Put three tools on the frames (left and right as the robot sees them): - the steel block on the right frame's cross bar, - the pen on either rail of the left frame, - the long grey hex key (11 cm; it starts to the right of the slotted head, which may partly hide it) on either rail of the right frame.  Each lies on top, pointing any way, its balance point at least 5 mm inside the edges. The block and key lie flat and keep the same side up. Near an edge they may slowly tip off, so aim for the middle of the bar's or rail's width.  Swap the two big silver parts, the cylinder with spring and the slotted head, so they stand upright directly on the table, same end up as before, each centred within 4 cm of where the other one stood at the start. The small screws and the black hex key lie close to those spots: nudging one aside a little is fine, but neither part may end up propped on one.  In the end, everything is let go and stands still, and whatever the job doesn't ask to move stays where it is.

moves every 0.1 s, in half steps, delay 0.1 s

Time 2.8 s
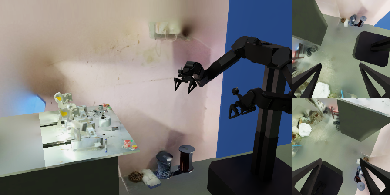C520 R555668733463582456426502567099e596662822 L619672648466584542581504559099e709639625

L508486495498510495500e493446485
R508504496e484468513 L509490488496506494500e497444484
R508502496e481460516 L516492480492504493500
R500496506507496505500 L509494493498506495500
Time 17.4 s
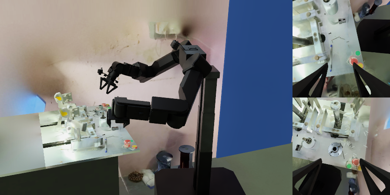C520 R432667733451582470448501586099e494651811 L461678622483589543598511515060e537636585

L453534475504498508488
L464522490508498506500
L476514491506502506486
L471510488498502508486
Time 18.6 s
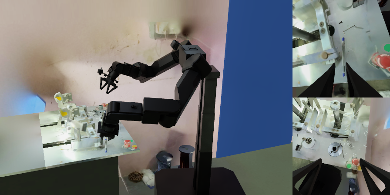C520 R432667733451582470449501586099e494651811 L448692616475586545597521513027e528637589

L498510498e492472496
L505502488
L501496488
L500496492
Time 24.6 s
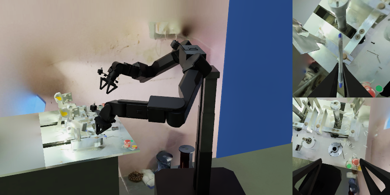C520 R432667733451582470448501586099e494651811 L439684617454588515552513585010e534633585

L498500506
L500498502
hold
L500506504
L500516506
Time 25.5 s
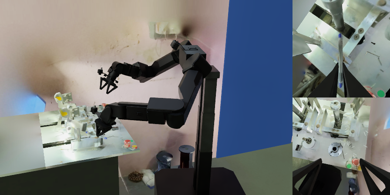C520 R432667733451582470448501586099e494651811 L439688619454587516553513584010e534635586

L502514498500500500526
L502510500500500500526
L502506500500500498522
L502502500500500498505
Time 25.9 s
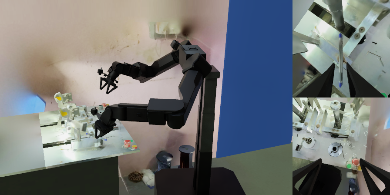C520 R432667733451582470448501586099e494651811 L439689619453587516552513584032e534636586

L502486500
L500472500
L501456512502506500500
L501442522502510502500
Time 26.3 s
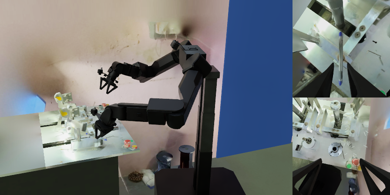C520 R432667733451582470448501586099e494651811 L440688619457589516553511584034e534635586

L508450544500518500506
L515468561502526500506
L520488573502530498508
L522500575500530494506
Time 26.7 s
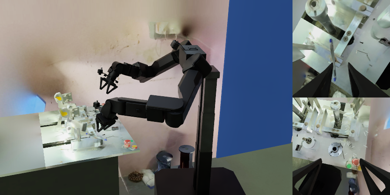C520 R432667733451582470448501586099e494651811 L443683627461589522565510576040e532634586

L514502571502526496500
L512502573502526496506
L518502571500528496505
L515500565502524498500e479516517
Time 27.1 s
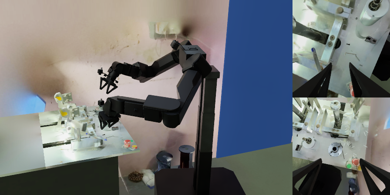C520 R432667733451582470448501586099e494651811 L446685638468591527576507565046e529636588

L516502571502526496506e475518519
L520504573500528494506
L517502565500524496500
L516504567500526496505
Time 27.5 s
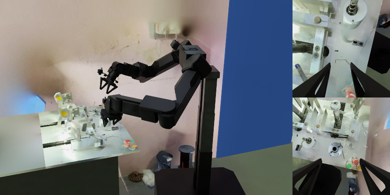C520 R432667733451582470448501586099e494651811 L450688652478592532587504549052e524639592

L517500563500526498505
L513500561500522498500
L510498539500514498500
L506500532500512498500
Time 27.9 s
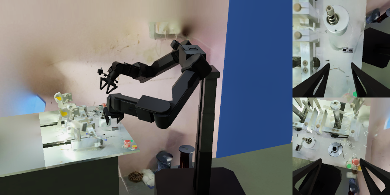C520 R432667733451582470448501586099e494651811 L453689661485593534593501537055e519640596

L507502528500512500500e479488509
L506506532500512500500e477488511
L505504522498510498500
L503500522500508500500
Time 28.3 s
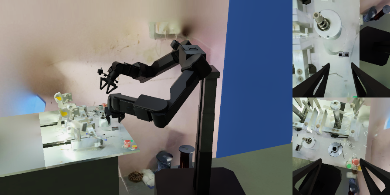C520 R432667733451582470448501586099e494651811 L454691665489593534595500531055e517640597

L499498520
L499502514
L499506510500504500500
L501512512e490494505
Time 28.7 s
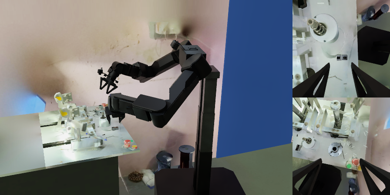C520 R432667733451582470448501586099e494651811 L455691668489593534596500529055e515640599

L501510512e490492505
L500504504
L496494502
L496494502
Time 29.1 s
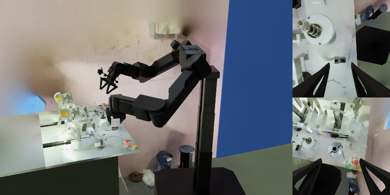C520 R432667733451582470448501586099e494651811 L456693669490593535596500528055e514640599

L496494502
L496494502
L496494502
L496494502
L498496502
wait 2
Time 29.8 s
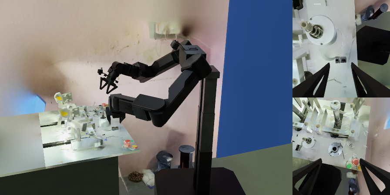C520 R432667733451582470448501586099e494651811 L455693669490593535596500528055e514640599

hold
L498510506
L498520508500498500500
L498530508
L502538504500496496500
L506546498500496496500
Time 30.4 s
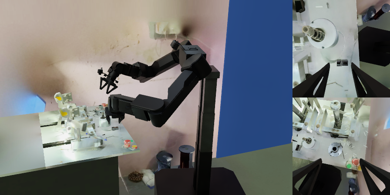C520 R432667733451582470448501586099e494651811 L453694671488593535596502528055e513641600

L508544496
L508534496
L504528496
L506520498500500496469
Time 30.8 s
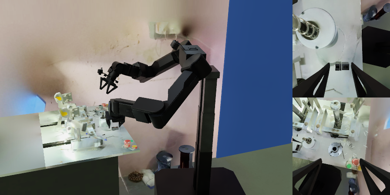C520 R432667733451582470448501586099e494651811 L453700671487593535596502529055e514643601

L506516498498498496469
L506512498498498496481
L506512500500500496490
L506512498500500496490
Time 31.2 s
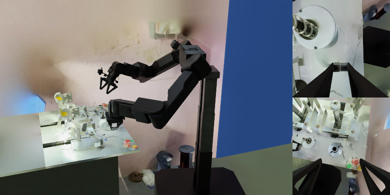C520 R432667733451582470448501586099e494651811 L453701671488593535596502529036e513643601

L506512498500498496490
L504492498
L502474500
L492444506500496500490
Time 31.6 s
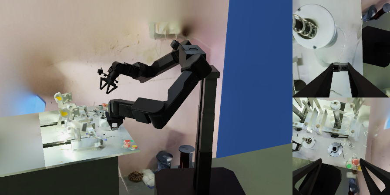C520 R432667733451582470448501586099e494651811 L454701671490593534595500530036e513643601

L478420509500490502490
L465402522502486506490
L456396530504482506490
L446406543504482504490
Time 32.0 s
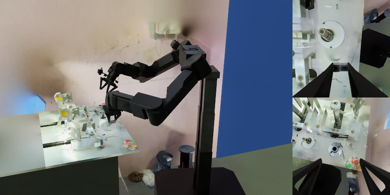C520 R432667733451582470448501586099e494651811 L450688672488594531592499540036e510638602

L439416549504482504490
L435446549504484502490e446458541
L432472538504484502490e450458541
L439492519496484500490
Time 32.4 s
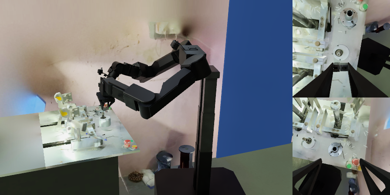C520 R432667733451582470448501586099e494651811 L438674682481593532587500550036e501633609

L443502525498482498490
L440506535500484498490
L436500535500484498490e457476556
L432500530500482500490e459470558
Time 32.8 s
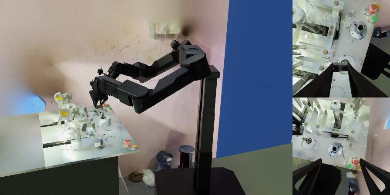C520 R432667733451582470448501586099e494651811 L425674690478593529580500560036e492629620

L432502526498482500490
L439508525500482498490
L442526527500482498490
L447536519500480498490
